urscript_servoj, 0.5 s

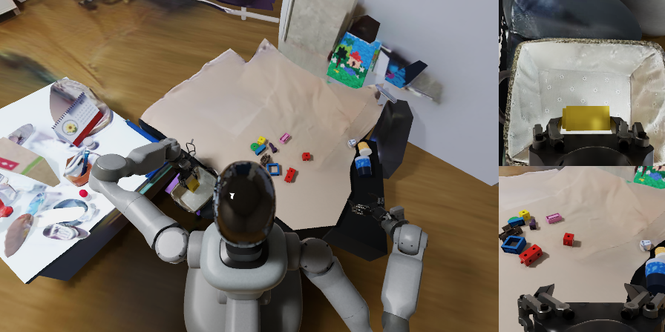R joints -132 51 111 121 51 -34 -50, 299 -472 205, 75 28 -60, 35 -94 1, 97. L joints 142 36 -75 -83 -18 -15 55, 425 304 -64, -14 -22 -96, -84 54 0, 64. Camera -181 -7 1301, 48 1 -88, 6 -100 2
servoj([-2.3125, 0.8891, 1.9319, 2.1173, 0.8870, -0.6011, -0.8752]) # right
rq_move(0) # right
servoj([2.4751, 0.6311, -1.3047, -1.4493, -0.3093, -0.2565, 0.9545]) # left
rq_move(86) # left

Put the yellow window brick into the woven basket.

servoj([2.5297, 0.6470, -1.2969, -1.4090, -0.2920, -0.2755, 0.9070]) # left
rq_move(195) # left
